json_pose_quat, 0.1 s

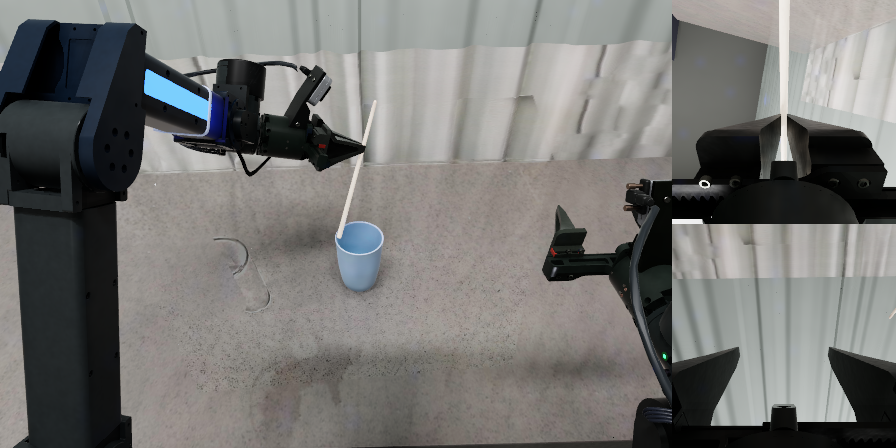R 246 -263 296, 100 -3 -5, 3 100 1, 84. L 452 -9 264, 18 -93 -32, 95 25 -18, 5. Camera -146 42 664, 74 -2 -68, -6 -100 -3
{"right": {"position": [0.246, -0.263, 0.296], "rotation": [0.691, 0.013, 0.723, -0.005], "gripper": 0.084}, "left": {"position": [0.452, -0.009, 0.264], "rotation": [0.409, 0.455, 0.675, -0.413], "gripper": 0.005}}

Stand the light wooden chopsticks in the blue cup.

{"right": {"position": [0.246, -0.264, 0.296]}, "left": {"position": [0.452, -0.026, 0.275], "rotation": [0.428, 0.466, 0.643, -0.430], "gripper": 0.000}}
